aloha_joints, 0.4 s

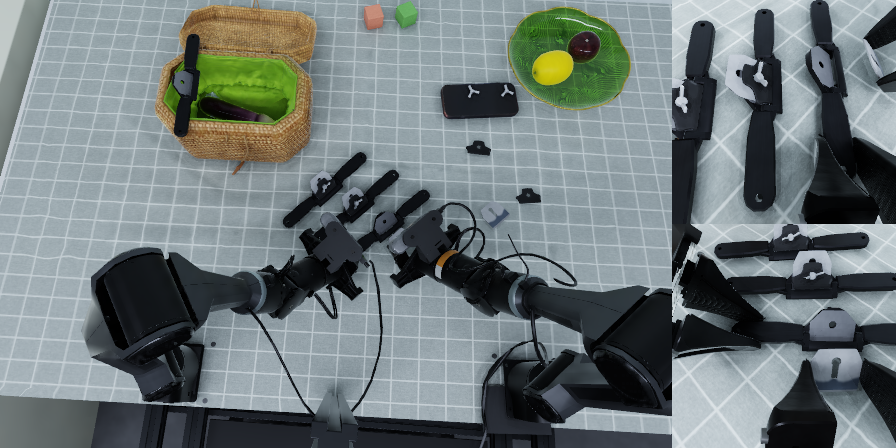R joints 41 94 -22 -6 -19 3, 234 -80 31, 49 46 -74, 69 -73 0, 44. L joints -58 101 -27 -21 -25 11, 213 11 14, 47 -51 -72, -74 -68 0, 24. Camera -4 32 878, 30 1 -95, 5 -100 0
[-1.012, 1.769, -0.478, -0.369, -0.444, 0.199, 0.24, 0.707, 1.634, -0.376, -0.108, -0.324, 0.055, 0.44]

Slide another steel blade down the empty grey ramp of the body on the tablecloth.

[-1.012, 1.769, -0.478, -0.369, -0.444, 0.199, 0.00, 0.706, 1.666, -0.492, -0.084, -0.250, 0.046, 0.39]
